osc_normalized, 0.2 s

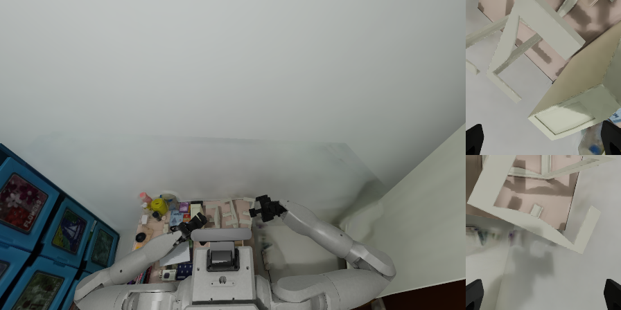R 452 -176 313, 36 35 -86, 86 24 46, 89. L 378 165 298, 53 -20 -82, -51 70 -50, 89. Camera -54 -46 1386, 65 2 -76, 0 -100 -3

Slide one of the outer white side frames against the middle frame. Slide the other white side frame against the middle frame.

[-0.004, 0.051, 0.000, -0.198, 0.005, 0.273, -0.97, 0.033, -0.083, 0.003, 0.072, 0.064, -0.102, -0.98]
